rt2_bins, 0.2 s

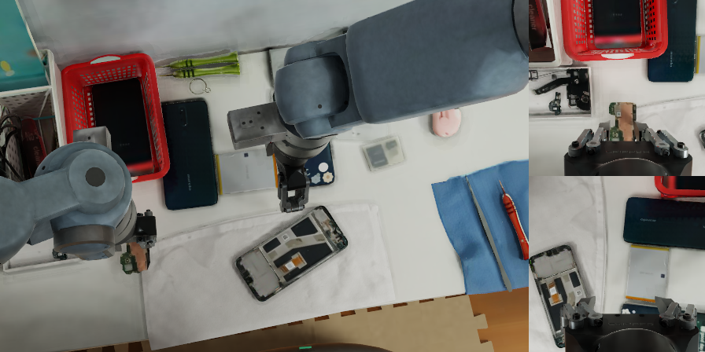R 398 -24 42, -4 14 -99, 100 8 -3, 82. L 333 184 55, 0 0 -100, -3 -100 0, 34. Camera 118 33 1054, 28 -4 -96, -14 -99 0

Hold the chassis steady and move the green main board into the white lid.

0 144 144 129 110 124 112 50 134 150 128 128 128 128 211
